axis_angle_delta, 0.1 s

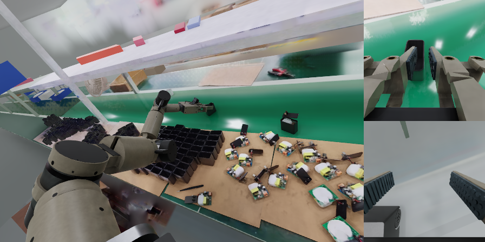R 459 -435 -203, 42 -3 -90, 1 -100 4, 76. L 743 727 47, 81 -13 -57, -15 -99 0, 19. Base. Head 55 50. Camera 286 38 619, 30 76 -57, 72 -57 -39

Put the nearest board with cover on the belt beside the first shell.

right position: 0.0 0.0 0.0
left position: 0.0 0.0 0.4; gripper: 2.0
base: 0.0 0.0 0.0
head: -0.1 0.0
